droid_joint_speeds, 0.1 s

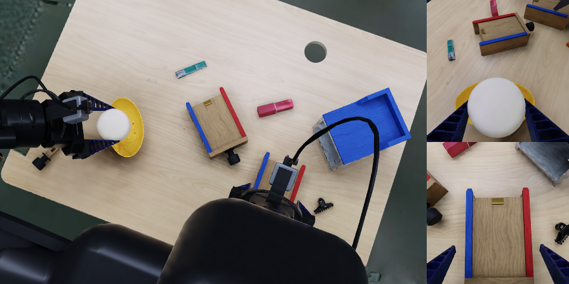R joints -11 -22 64 -110 16 81 -19, 236 -63 67, 50 0 -87, 0 -100 0, 102. L joints -2 70 -47 -78 -14 -40 45, 252 288 104, 39 -72 -58, -88 -48 2, 65. Camera 118 24 1226, 15 6 -99, 35 -94 0

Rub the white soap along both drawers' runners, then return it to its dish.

[0.00, 0.00, 0.00, 0.00, 0.00, 0.00, 0.00, 0.00, -0.02, -0.02, 0.00, 0.07, 0.00, -0.06, 0.02, 0.76]
